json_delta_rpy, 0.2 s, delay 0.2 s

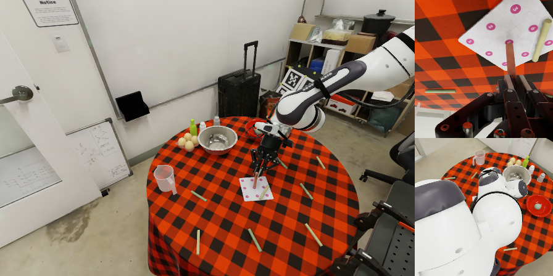R 575 11 85, -5 59 -81, -100 -8 0, 10. Camera 304 512 709, 59 -52 -62, -69 -73 -4

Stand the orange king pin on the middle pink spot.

{"arm": {"position": {"x": 0.6, "y": 0.6, "z": -1.7}, "grip": 0.00}}
